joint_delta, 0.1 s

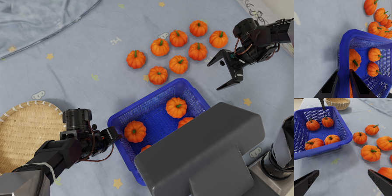R joints -20 98 -61 33 36 -88, 319 -341 127, 18 45 -87, 94 -34 2, 94. L joints -29 112 -73 20 -20 -26, 324 72 90, -3 -54 -84, -3 -84 54, 17. Camera 176 46 747, 31 -20 -93, -54 -84 0

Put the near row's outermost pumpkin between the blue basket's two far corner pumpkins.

R453538461491513532501 L500500500500500500483
